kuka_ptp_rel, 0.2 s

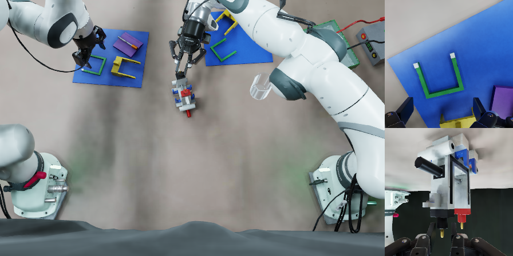R joints 46 76 -22 -41 77 59 48, 343 35 146, -93 27 -26, -28 -96 0, 25. L joints 14 13 -34 -143 10 151 -88, 431 362 66, -5 -4 -100, 87 -49 -2, 88. Camera -172 1 1146, 29 0 -96, 1 -100 1

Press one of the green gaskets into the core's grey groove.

R: GRIP(25.6)
L: PTP_REL {A1 -0.83, A2 0.09, A3 1.55, A4 -0.47, A5 1.15, A6 1.16, A7 -5.35}
L: GRIP(88.2)
